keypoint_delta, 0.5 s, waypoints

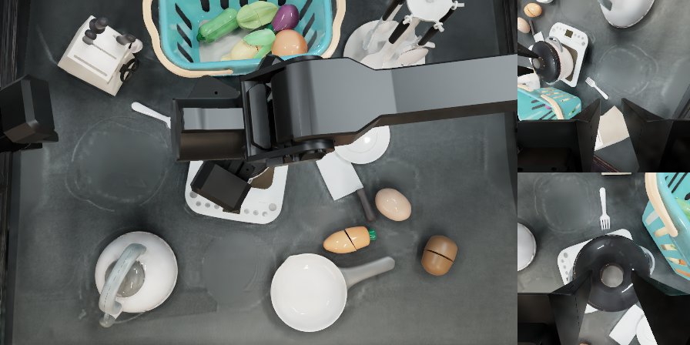R -30 571 120, -30 94 15, 48 1 88, 46. L -268 522 106, 42 91 5, -88 42 -22, 25. Camera 706, 0 99 12, 100 0 0

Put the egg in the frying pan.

R499486500492500484510500516 L500500500500500500500500500
